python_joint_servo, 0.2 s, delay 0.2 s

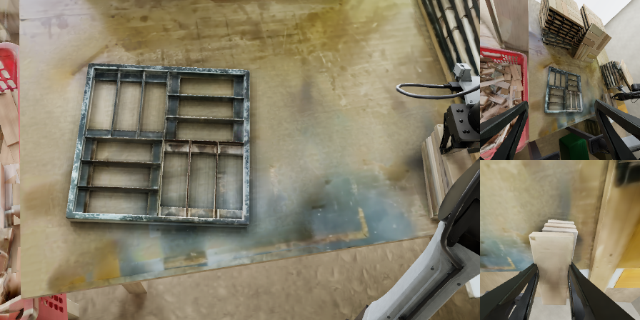R joints -33 124 109 -79 0 -34, 338 -449 98, -6 4 -100, 2 -100 -4, 43. L joints 41 78 97 -82 46 16, 279 309 353, 70 -35 -62, 1 -87 50, 98. Camera -2 4 852, 38 -9 -92, -3 -100 8
right.servo_j([-0.576, 2.167, 1.899, -1.372, 0.001, -0.599])
right.gripper.move(0.043)
left.servo_j([0.712, 1.363, 1.693, -1.436, 0.807, 0.281])
left.gripper.move(0.098)

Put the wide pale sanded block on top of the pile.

right.servo_j([-0.589, 2.111, 1.875, -1.354, 0.001, -0.569])
right.gripper.move(0.000)
